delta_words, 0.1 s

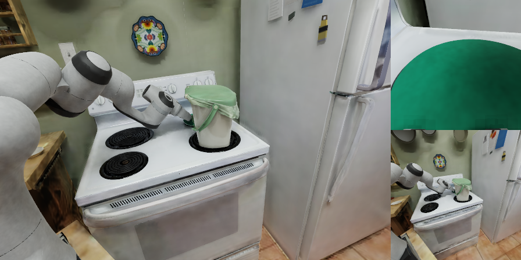R -79 395 1026, 63 69 36, 48 2 -88, 41. Camera 438, -4 43 90, 100 9 0

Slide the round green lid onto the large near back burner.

R left 9 down 11 away 3 tipnear 1 ccw 1 close 1
